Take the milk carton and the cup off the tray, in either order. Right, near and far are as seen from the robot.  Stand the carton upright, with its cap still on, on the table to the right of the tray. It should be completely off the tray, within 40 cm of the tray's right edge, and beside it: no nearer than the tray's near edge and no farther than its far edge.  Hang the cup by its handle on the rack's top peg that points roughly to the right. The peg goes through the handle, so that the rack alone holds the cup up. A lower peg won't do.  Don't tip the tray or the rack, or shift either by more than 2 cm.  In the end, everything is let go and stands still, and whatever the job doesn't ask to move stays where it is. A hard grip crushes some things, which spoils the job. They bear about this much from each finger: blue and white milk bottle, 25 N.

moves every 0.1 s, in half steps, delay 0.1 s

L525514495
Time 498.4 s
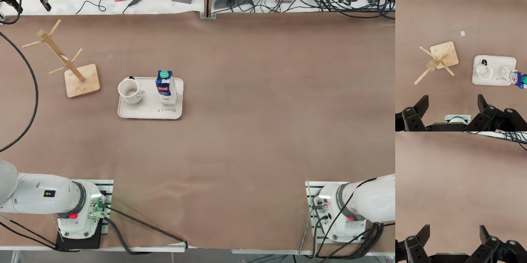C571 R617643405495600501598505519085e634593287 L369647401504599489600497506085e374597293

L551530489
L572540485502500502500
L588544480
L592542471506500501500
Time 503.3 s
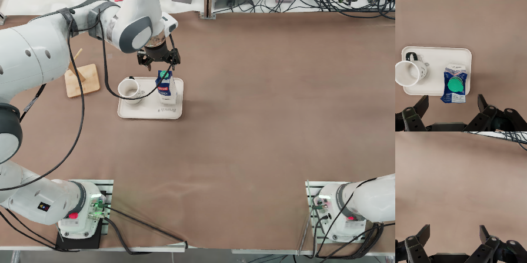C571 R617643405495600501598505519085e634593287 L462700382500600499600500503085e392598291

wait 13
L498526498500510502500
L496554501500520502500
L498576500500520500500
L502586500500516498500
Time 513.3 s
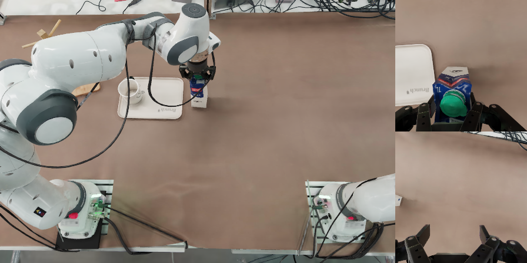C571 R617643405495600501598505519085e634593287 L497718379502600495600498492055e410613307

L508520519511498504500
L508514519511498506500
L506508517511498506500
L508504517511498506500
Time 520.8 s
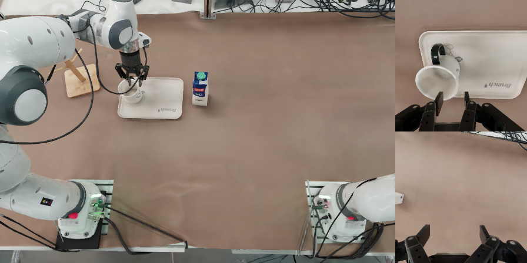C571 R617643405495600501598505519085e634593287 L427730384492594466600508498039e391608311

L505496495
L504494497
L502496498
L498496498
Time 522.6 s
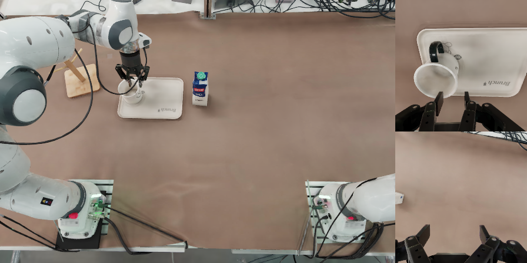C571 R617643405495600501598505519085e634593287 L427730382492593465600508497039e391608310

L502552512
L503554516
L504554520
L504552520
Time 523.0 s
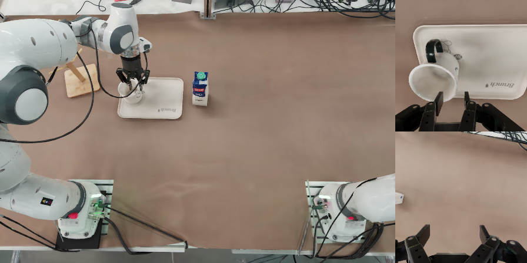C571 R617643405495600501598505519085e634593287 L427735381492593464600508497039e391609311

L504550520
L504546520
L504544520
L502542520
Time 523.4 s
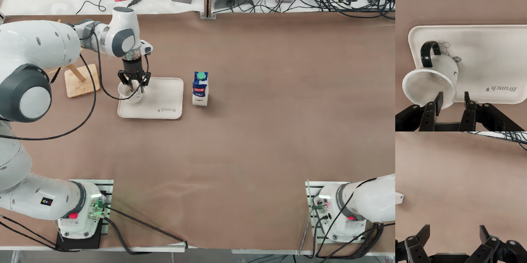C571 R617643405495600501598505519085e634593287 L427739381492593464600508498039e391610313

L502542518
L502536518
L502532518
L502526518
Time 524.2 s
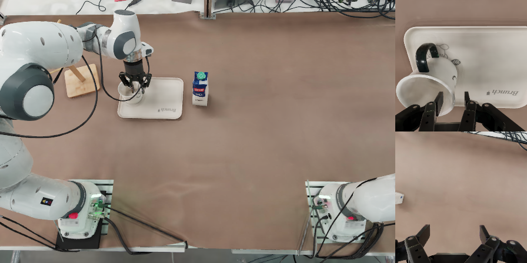C571 R617643405495600501598505519085e634593287 L427742381492593464600507498039e392611315

L499516515
L499508513
L499500513
L498496509
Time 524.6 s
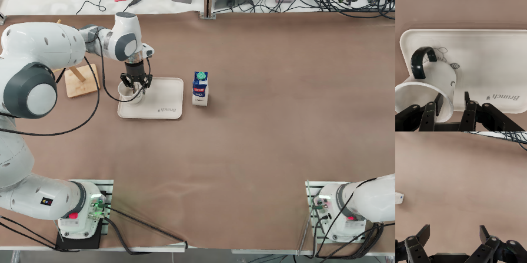C571 R617643405495600501598505519085e634593287 L428745383493593465600507499039e392613316

L497496505
L496496499
L497498495
L499498494
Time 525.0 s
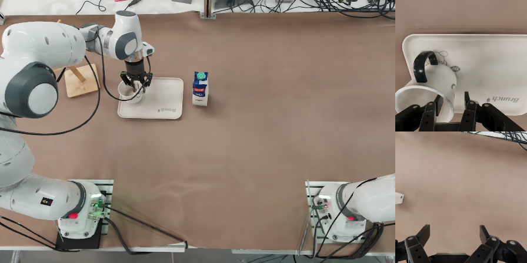C571 R617643405495600501598505519085e634593287 L428745384492594466600508498039e393613317

L499498494
L497498495
L497498496
L497498496
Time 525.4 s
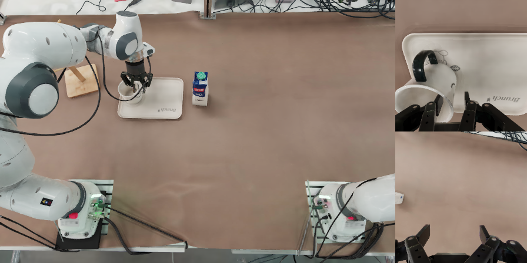C571 R617643405495600501598505519085e634593287 L428745384492593466600508498039e393613316

hold
hold
hold
L500498498500498500460
L500498500500498500460
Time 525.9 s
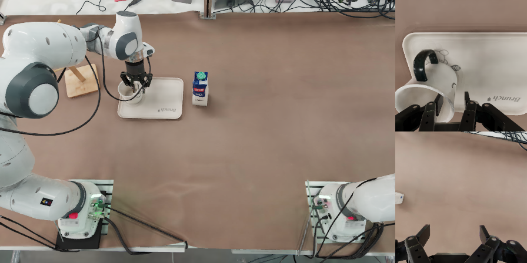C571 R617643405495600501598505519085e634593287 L427745383492593465600508498038e393613316

L500498500500498500462
L500498500500500500477
L500498500500500498492
L500498500500500498493
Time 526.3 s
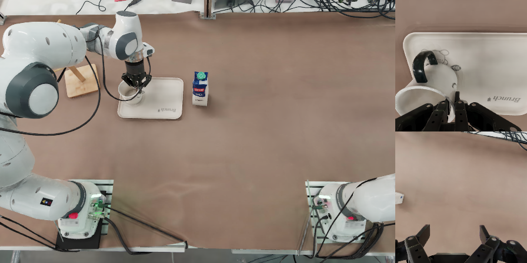C571 R617643405495600501598505519085e634593287 L427745384491593465600509499006e393613316

L500498500500500498493
L500498500500500498493
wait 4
L500458500
L500416500502498500493
L489388517512490500493
L480372531525482501493
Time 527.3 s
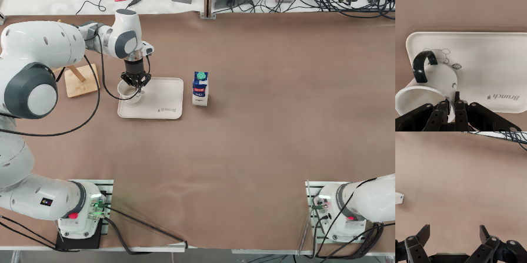C571 R617643405495600501598505519085e634593287 L427741384491593465600509499006e392612315

L470384541533472503493
L459406539538468504493
L455432538542466506493
L453448538544466507493
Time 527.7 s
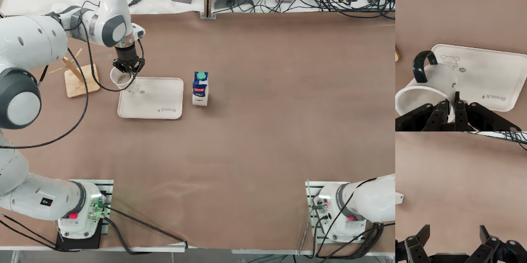C571 R617643405495600501598505519085e634593287 L424725392494598479599509513006e389605306

L453454538544468507493
L455454540544468507493
L458450541544468507493
L460446543544468507493
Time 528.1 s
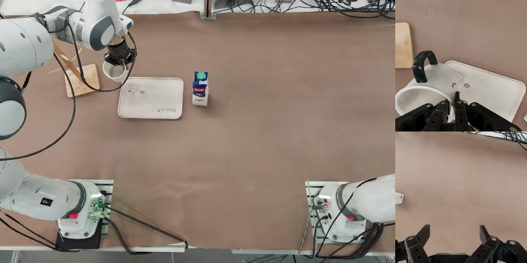C571 R617643405495600501598505519085e634593287 L418719399494600496596507529006e386601300

L462444545544468507493
L462442545544468507493
L464442544544468507493
L466442544546470505493
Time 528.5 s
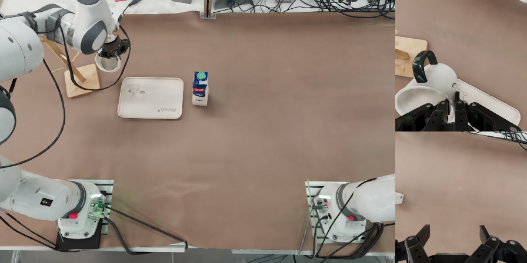C571 R617643405495600501598505519085e634593287 L410712408488598517588503548006e384598294

L469440545546470505493
L470440545546470503493
L469438545544470503493
L469438545544472503493
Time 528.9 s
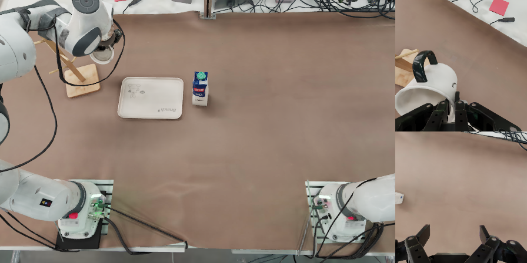C571 R617643405495600501598505519085e634593287 L403705417479592534578494562006e383596291

L467436548546472503493
L465434550546472503493
L460428553546472503493
L455420558544474503493
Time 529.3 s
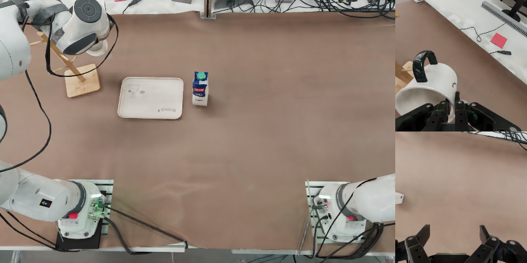C571 R617643405495600501598505519085e634593287 L396698424469582548567483572006e382596290

L444410565541476502493
L435404569539478502493
L453424551527486503493
L478448533517492503493
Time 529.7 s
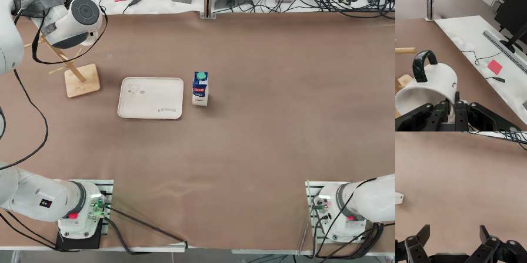C571 R617643405495600501598505519085e634593287 L385688432460571558557470576006e381596290

L499470516511498502493
L510480510507502503493
L512484508507502503493
L512484508505502503493
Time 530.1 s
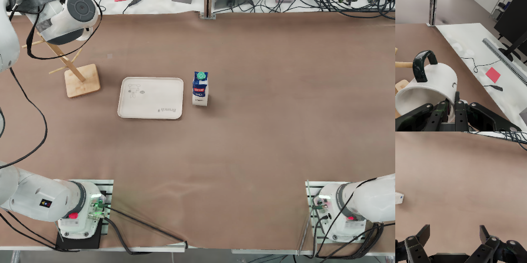C571 R617643405495600501598505519085e634593287 L383685435459569559555467577006e380596290

L514486507
L511488504
L505492503
hold
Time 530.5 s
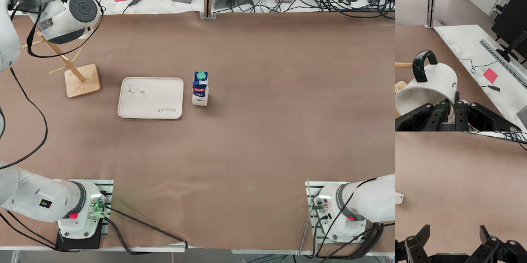C571 R617643405495600501598505519085e634593287 L384683436459568561556466576006e381596290

hold
hold
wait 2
L489512484498506502493
L477524468495514507493
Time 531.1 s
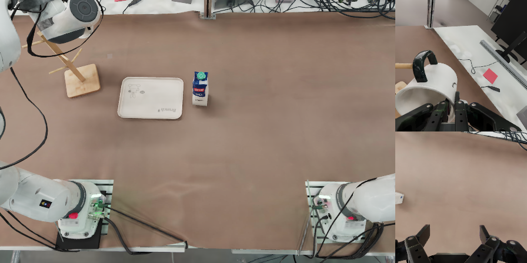C571 R617643405495600501598505519085e634593287 L384683436458567561556466576006e381596290

L464532452495512505493
L457536441496510501493
L465526448497506496493
L469520449497504496493
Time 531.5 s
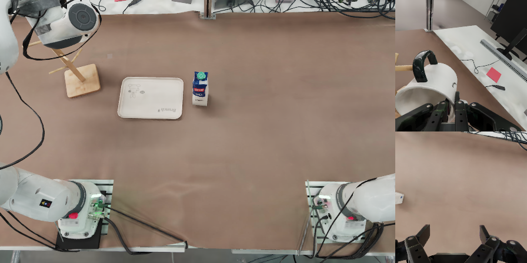C571 R617643405495600501598505519085e634593287 L380687432457566562561470574006e379595289

L474518454496504499493
L482516461
L485520466494504501493
L486520470490504502493
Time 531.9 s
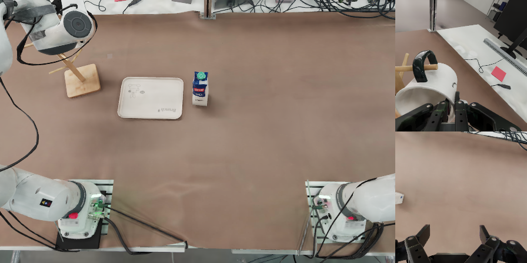C571 R617643405495600501598505519085e634593287 L376689428457567561561473574006e378594286

L486520474489502504493
L487514478491502504493
L487516478489502504493
L489518478487502507493
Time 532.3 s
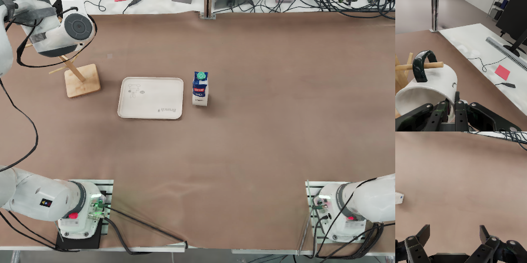C571 R617643405495600501598505519085e634593287 L375691426455567559562476575006e378594286

L489522478485502507493
L493524477485502505493
L500522480486502503493
L505520483490502500493
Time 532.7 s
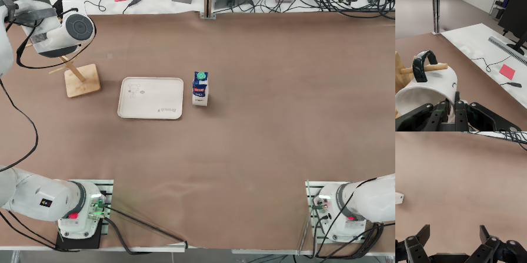C571 R617643405495600501598505519085e634593287 L372692425452567557563481575006e378594286

L507518484491500498493
L507518486491500498493
L505516487491500498493
L505516487491500498493
L506514489493500497493
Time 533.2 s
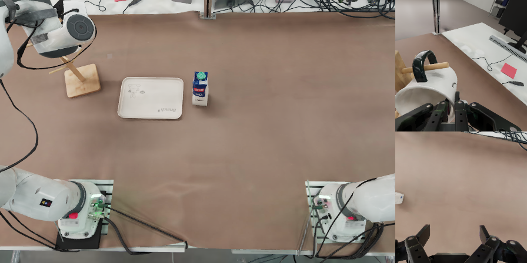C571 R617643405495600501598505519085e634593287 L372692424452567556564483575006e378594286

L505510493
L503506495
hold
hold
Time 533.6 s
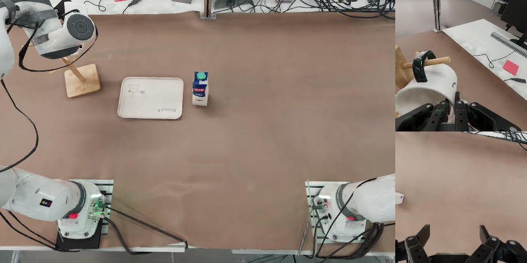C571 R617643405495600501598505519085e634593287 L373694422452569554564485576006e378594286

hold
hold
L500500502500500500537
L500500502500500500537
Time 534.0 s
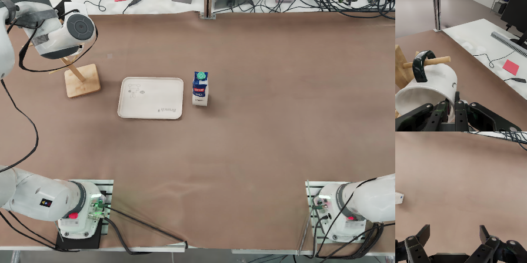C571 R617643405495600501598505519085e634593287 L373694422452569554564485576006e378594286

L500500502500500500537
L500500500500500500525
L500502500500500498513
hold
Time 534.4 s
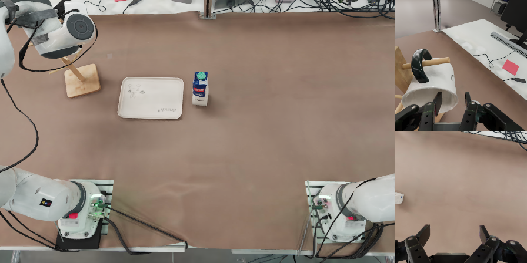C571 R617643405495600501598505519085e634593287 L373694423452569554564485575043e378594286

hold
hold
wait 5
L515490485
L526484470
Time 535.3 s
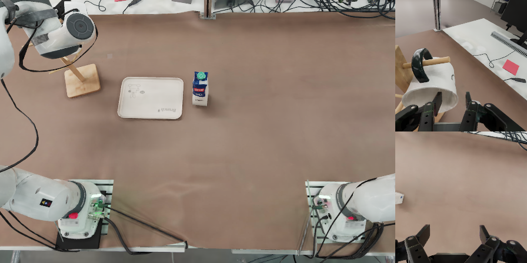C571 R617643405495600501598505519085e634593287 L373694422453570554564485576043e378594285

L537476460
L528480459
L523480454
L517484456
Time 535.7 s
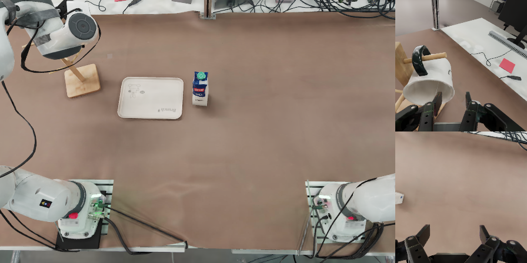C571 R617643405495600501598505519085e634593287 L378692421454570555564483575043e378594283

L515486456
L512488461
L511490463
L509490465
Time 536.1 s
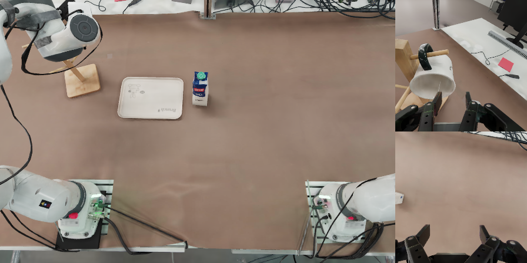C571 R617643405495600501598505519085e634593287 L381690417454570555564483575043e377593279

L509492465
L510490467
L508492470
L505494474
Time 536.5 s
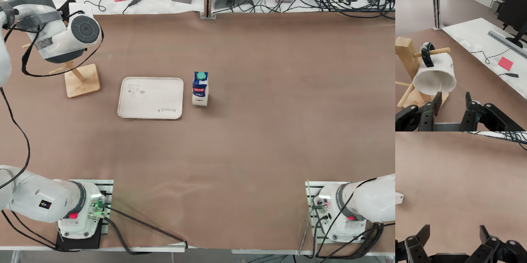C571 R617643405495600501598505519085e634593287 L382689415454570555564483575043e377592277

L501496477
L498498480
L498498480
L498498480
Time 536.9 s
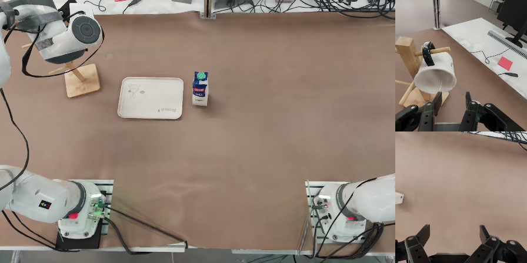C571 R617643405495600501598505519085e634593287 L383689414454570555564484575043e377592277

L499498484
L500496488
L499498494
hold
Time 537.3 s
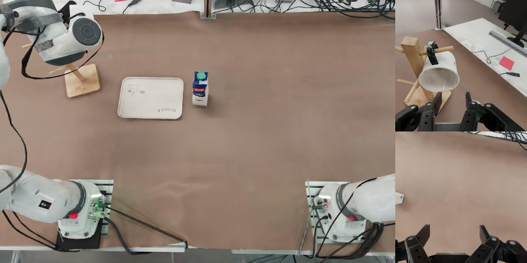C571 R617643405495600501598505519085e634593287 L383688412453570554564485575043e377592275

hold
hold
hold
hold
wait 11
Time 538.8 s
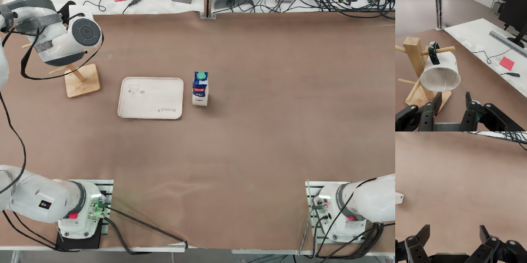C571 R617643405495600501598505519085e634593287 L383688412453570554564484576043e376592275

hold
hold
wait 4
L501498504
L501496504
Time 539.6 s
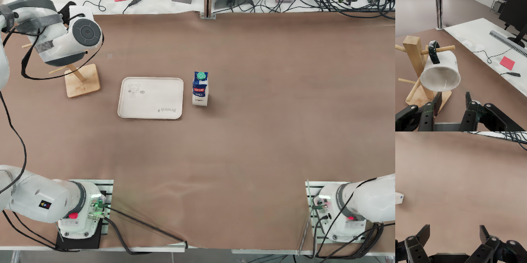C571 R617643405495600501598505519085e634593287 L383689412453570554564485576043e377592275

L501496504
L501498504
hold
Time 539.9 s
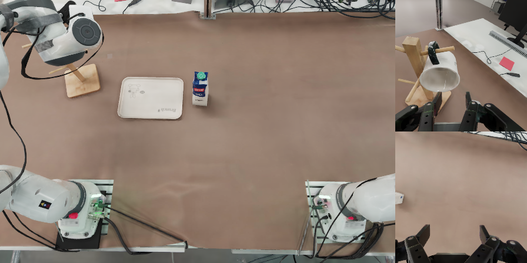C571 R617643405495600501598505519085e634593287 L383688412453570554564484576043e377592275

done
